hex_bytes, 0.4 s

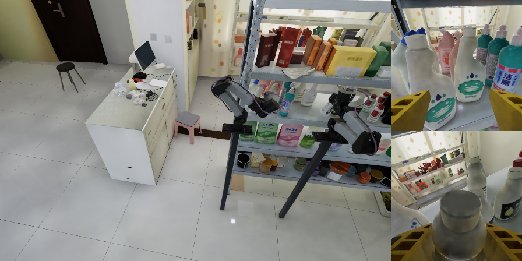R 989 850 1219, 50 20 84, 81 22 -54, 50. L 488 853 1200, 39 9 92, 92 2 -39, 72. Camera 1031, 0 69 72, 100 0 0

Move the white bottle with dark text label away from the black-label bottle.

81372B8638D584A803BDF8008008008008008003AC
